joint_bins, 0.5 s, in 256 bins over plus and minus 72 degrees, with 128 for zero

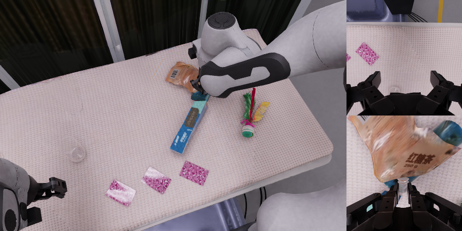R joints -52 29 48 -129 -36 144 -25, 532 -274 66, 0 0 -100, 4 -100 0, 15. L joints -4 -42 10 -167 8 126 134, 300 275 220, 0 0 -100, 0 100 0, 85. Camera 98 13 893, 41 -15 -90, -35 -94 0

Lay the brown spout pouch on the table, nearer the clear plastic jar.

141 123 134 123 134 136 143 0 128 128 128 128 128 128 128 255
